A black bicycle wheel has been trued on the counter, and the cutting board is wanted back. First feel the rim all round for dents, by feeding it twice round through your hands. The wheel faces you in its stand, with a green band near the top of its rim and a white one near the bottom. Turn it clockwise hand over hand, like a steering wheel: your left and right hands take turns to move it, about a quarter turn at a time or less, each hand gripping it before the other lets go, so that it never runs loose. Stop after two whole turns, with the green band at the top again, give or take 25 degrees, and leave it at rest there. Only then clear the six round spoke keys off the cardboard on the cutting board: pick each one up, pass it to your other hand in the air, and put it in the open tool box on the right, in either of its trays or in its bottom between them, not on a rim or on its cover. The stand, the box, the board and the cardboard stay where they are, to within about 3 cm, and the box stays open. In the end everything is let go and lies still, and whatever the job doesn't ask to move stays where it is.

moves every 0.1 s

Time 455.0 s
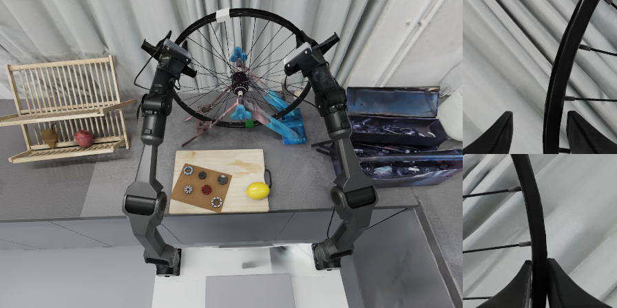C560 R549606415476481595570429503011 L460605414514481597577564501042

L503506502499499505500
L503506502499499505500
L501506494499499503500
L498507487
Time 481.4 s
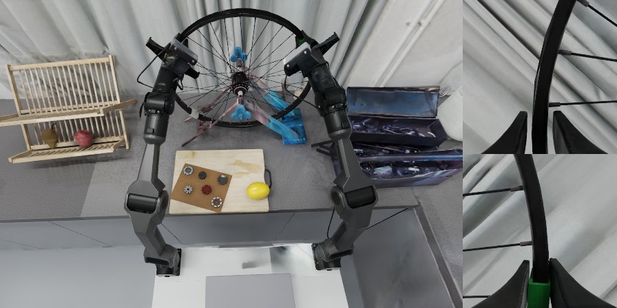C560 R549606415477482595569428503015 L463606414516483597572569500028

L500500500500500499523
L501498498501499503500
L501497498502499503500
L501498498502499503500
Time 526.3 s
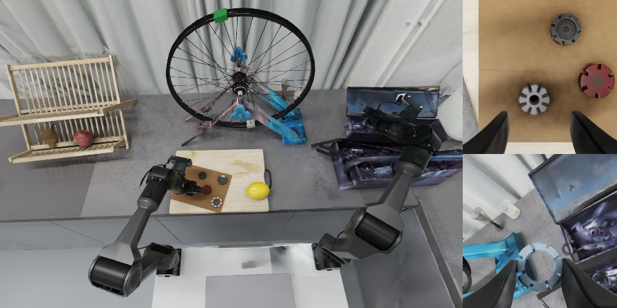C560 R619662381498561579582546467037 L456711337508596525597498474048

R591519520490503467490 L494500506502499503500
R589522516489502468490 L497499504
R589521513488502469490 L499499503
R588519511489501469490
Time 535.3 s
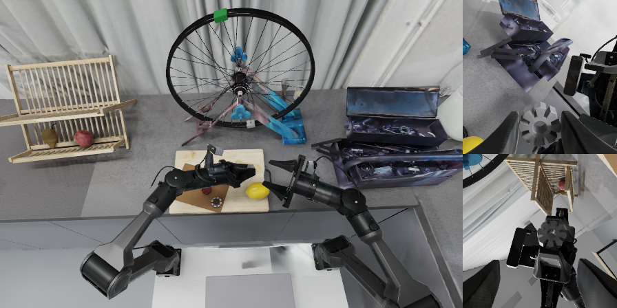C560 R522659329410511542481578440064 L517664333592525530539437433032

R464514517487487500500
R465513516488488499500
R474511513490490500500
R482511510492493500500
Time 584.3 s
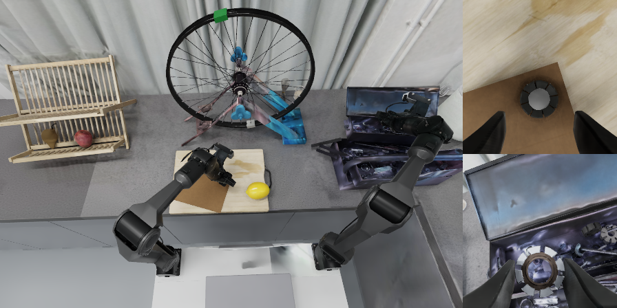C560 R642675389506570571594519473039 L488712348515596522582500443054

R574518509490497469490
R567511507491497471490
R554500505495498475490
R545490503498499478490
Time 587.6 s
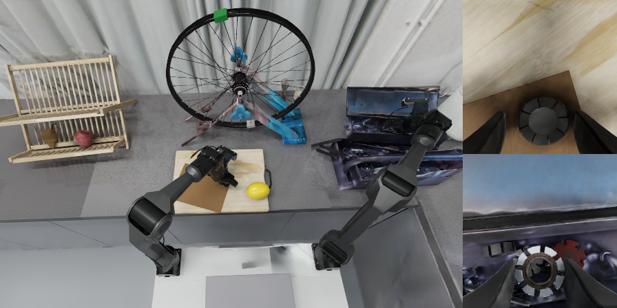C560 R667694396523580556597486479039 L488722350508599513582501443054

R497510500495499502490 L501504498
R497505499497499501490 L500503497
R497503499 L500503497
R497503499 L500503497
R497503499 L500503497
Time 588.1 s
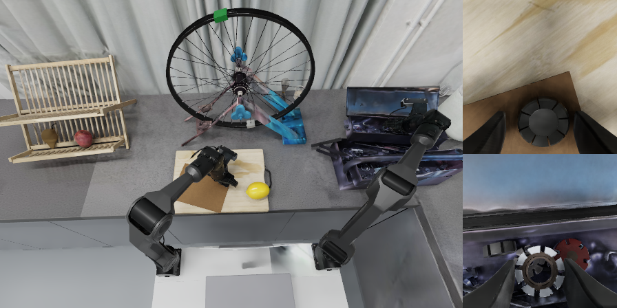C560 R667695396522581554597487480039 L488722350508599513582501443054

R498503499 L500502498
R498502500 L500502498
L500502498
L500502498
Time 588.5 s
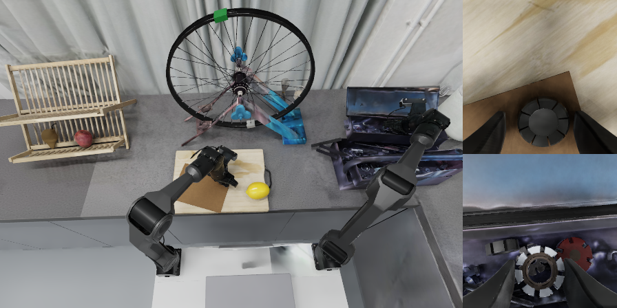C560 R666696396522582553597486481039 L488722350508599513582502442054

L500502498
L500502498
L500501498
R500500500500500500535 L500501498499500501460
R500500500500500500535 L500501499499500501460
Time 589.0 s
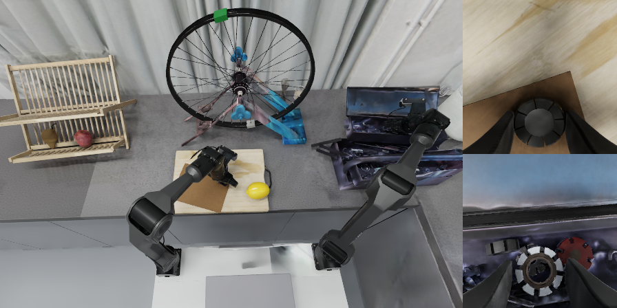C560 R666696396522582553597487481054 L488722350507599514582502442039

R500500500500500500529 L501502498498500500461
R500501500500500500509 L500501498498500500462
L500501498499500500462
hold
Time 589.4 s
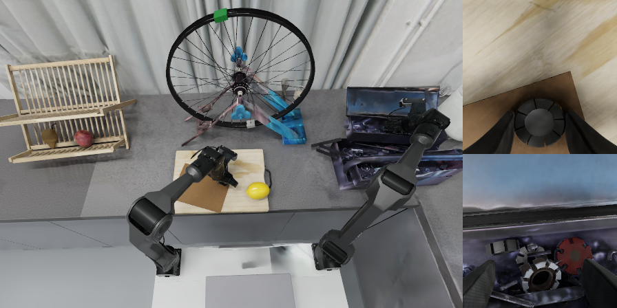C560 R666696396522582553597486481073 L488722350507599514582502442039

L500501498
R499492497502500499500
R498484495504500498500
R495472492508501497500 L500496498500500499490
R494460490512501496500 L499490498502500498490
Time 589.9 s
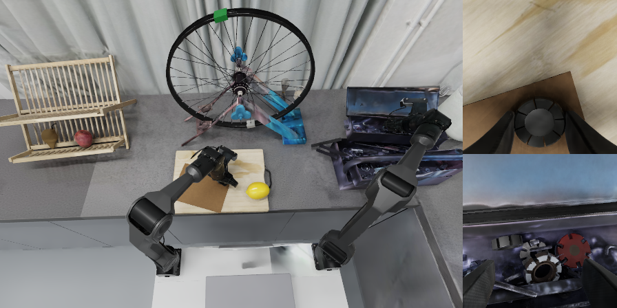C560 R665691394523580556597486480073 L488722350507599514582502442039

R479453488516503502500 L499482497505500495490
R465452488519505507500 L499473495507500492490
R447452488521507516500 L505457494510500484490
R436451489523509521500 L511444496513500477490
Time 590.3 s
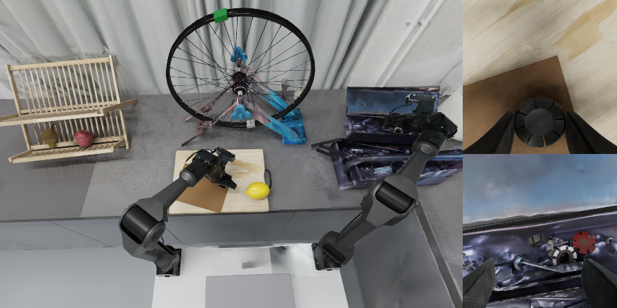C560 R652675388520571568596499473073 L489717346516597516582496443039

R429453489524509526500 L519436494512500467490
R426455489524508528500 L525433491511500461490
R425462487523507531500 L531430488511501458490
R425468484522506534500 L534427487511501456490
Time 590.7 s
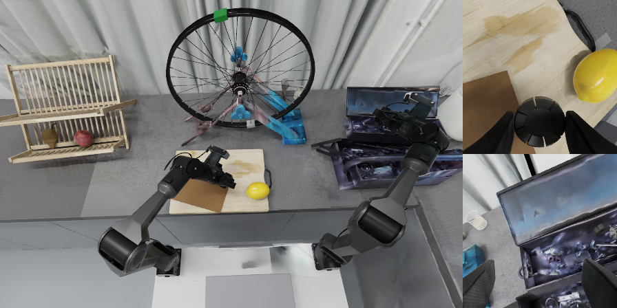C560 R627659381509557582588533468073 L497700340551583523576469442039

R425477480520505537500 L536423487512502455490
R426483477519505540500 L537419486512501454490
R427492473516504542500 L534421488511500457490
R429499470514502544500 L530424489509499460490
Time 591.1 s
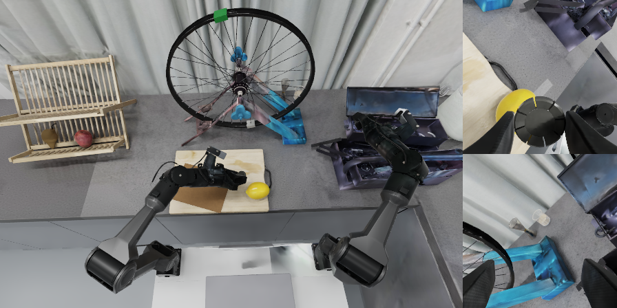C560 R600652367494540591566570473073 L510680334582551526554445437039

R431506468512499545500 L523436492507499468490
R433510468511497546500 L517446494506499474490
R434511468508493547500 L509460498505499483490
R435512468505489548500 L504470500504499489490
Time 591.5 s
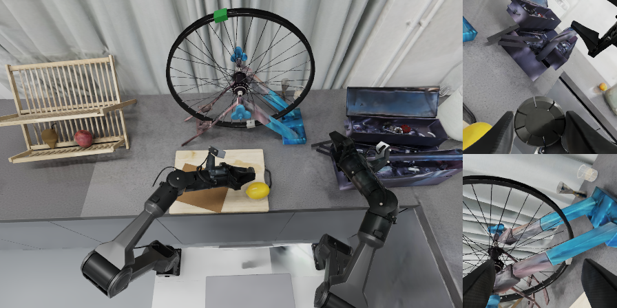C560 R575653350475521595530595486073 L516670332591531528542437434039

R435512468500482548500 L501477501503499492490
R436511469496477549500 L501479501503499494490
R439511473488472547500 L500480501503499494490
R441511474483468544500 L500480501503499494490
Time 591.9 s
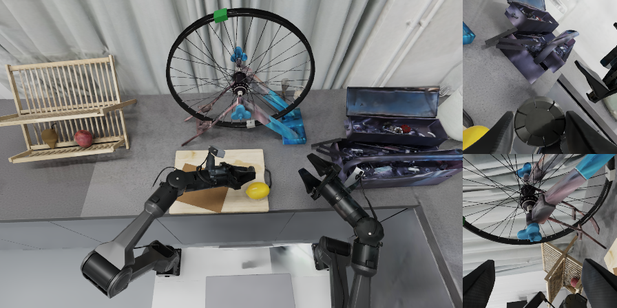C560 R551656334444505583488598486073 L517668332591529528540437434039

R445511484475467536500 L500482501503499495490
R446512493471466529500 L500486501502499497490
R447513506469469520500 L500491501
R448515515470473512500 L500496500
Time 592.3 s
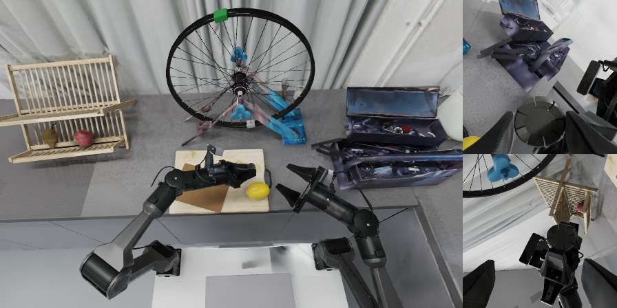C560 R533659326417504556474586455073 L517664333592525530539437432039

R454513520476479506500
R459511521481483503500
R463510520484486501500
R464510518486487501500
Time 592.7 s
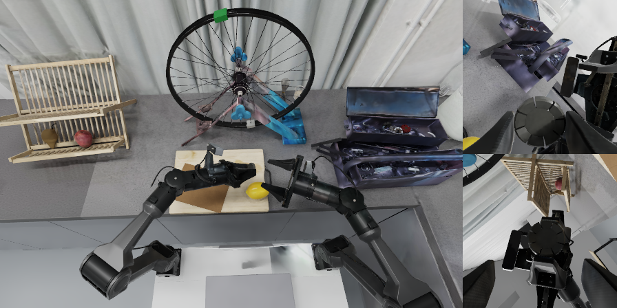C560 R522661329409512540483578439073 L517664333592525530539437433039

R466510516487488501500
R468511515488489500500
R476509512490492501500
R484508509492494502500
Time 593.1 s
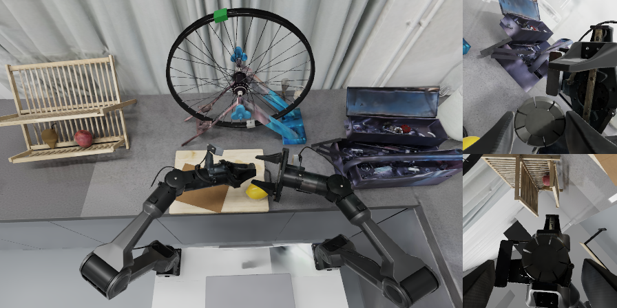C560 R515663332407517534489573433073 L517664333592525530539437433039

R489507506494496502500
R490507504494496502500
R490506504494495502500
R491506504494496502500
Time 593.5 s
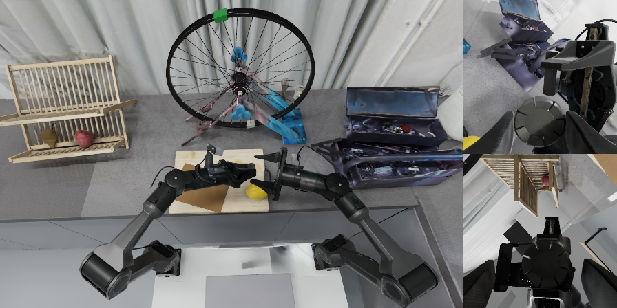C560 R514663333407517533489572431073 L517664333592525530539437433039

R492505502495496502500
R495503500497497501500
R497501498
R498500498
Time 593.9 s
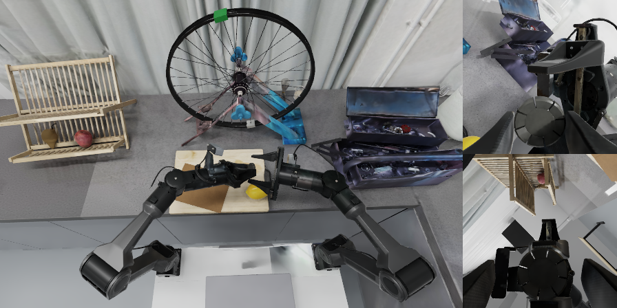C560 R512665334406517530490569429073 L517664333592525530539437433039

hold
hold
hold
R500500499500500500460
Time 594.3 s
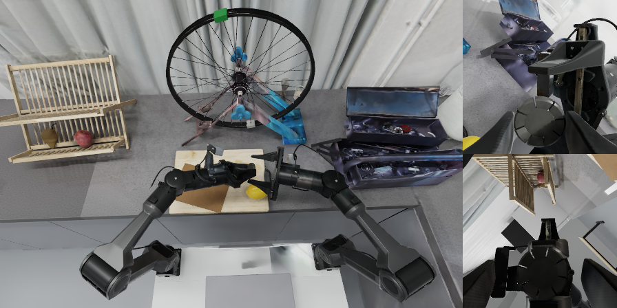C560 R512664334406517530490569429066 L517664333592525530539437433039

R500500500500500500460
R500500500500500500460
R500499500500500500460
R501500500500500500461
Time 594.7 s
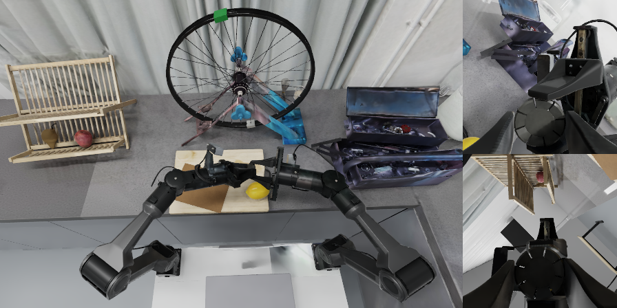C560 R512665333406517529490569429040 L517664333592525530539437433039

R501500500500500500461
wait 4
L500501500500500500514
L500501500500500500513
L500501500500500500510
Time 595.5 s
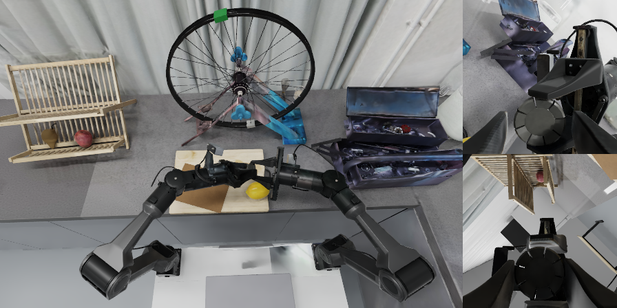C560 R512664333406517529490569428040 L517664333592525530539437433051

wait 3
L496500499
L493500499
R504499499 L490499498
R508499497 L488499497
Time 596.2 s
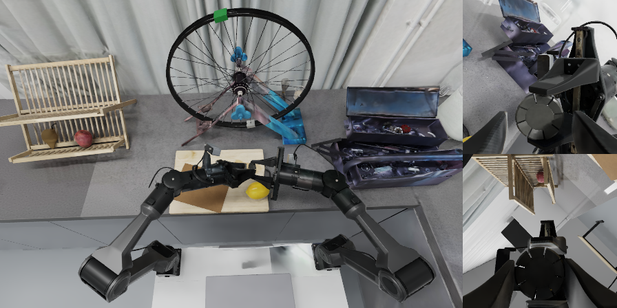C560 R513664334406517530490569428040 L515663333592524531539437433051

R515498495 L483498495
R520497493501500500490 L478498493499501500500
R529498497506504497490 L475497492
R537498502510509495490 L474497492
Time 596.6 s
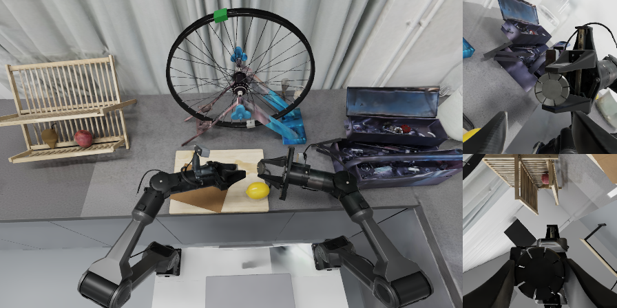C560 R521662334407516533488573432040 L507660330592523531539438432051

R546498512517516489490 L479499493
R552498521522522484490 L484501494
R559498529524526478490 L488502497497500500500
R565496534524528474490 L490502499497500500500
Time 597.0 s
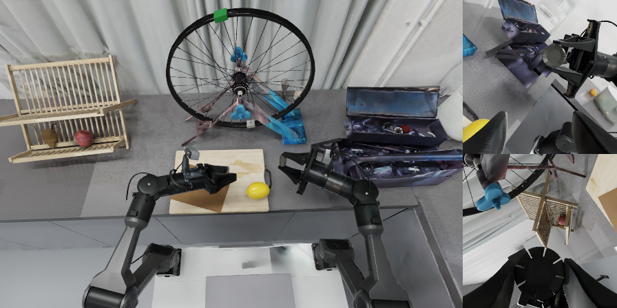C560 R539660341422520559489589455040 L501659328592524531538439431051

R571494538522528470490 L494503501496500500500
R575492540519528467490 L497503501496500500500
R578492541514525466490 L499503502497500499500
R581491542510523466490 L500502503497499499500
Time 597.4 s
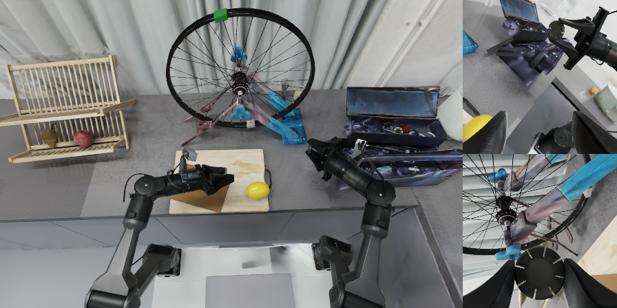C560 R562655352449528581515596477040 L500659327592524530539439431051

R584492544506519466490 L501502504497500499500
R586494545503516466490 L501502504497500499500
R587495544501513466490 L501502504497500499500
R587496542500511466490 L501502503
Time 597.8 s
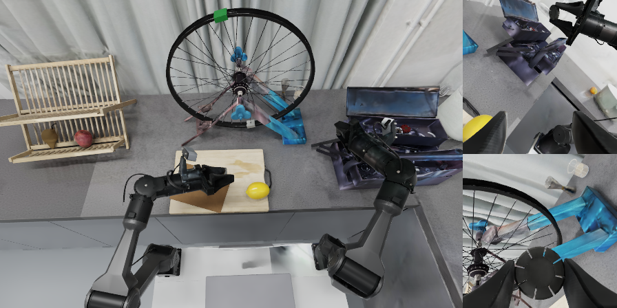C560 R587653366473539588546586476040 L500659327592524530539439431051

R588500539498509466490 L500501502
R589503536497508466490
R590507532496506467490
R590511529495505467490
